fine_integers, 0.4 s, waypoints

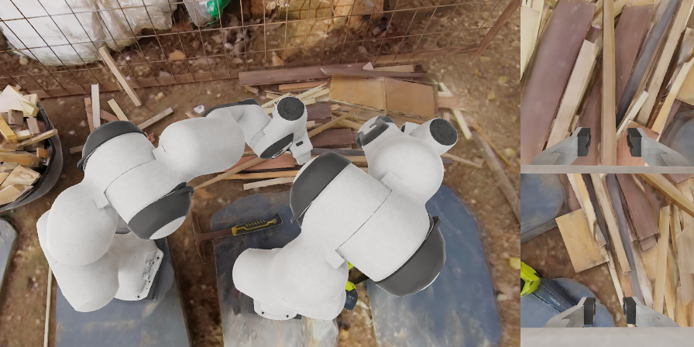R 372 -556 180, 0 -1 -100, 98 -17 0, 31. L 432 -232 124, 6 -9 -99, -84 -54 0, 40. Camera 80 -170 1098, 22 3 -97, 12 -99 0
37239,-55602,17998,24035,20186,-105,3063,43243,-23182,12414,27150,-14750,1389,3963

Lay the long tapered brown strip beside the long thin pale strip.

37239,-55612,17994,24043,20178,-107,3178,43429,-23489,7771,27077,-14868,1383,3804
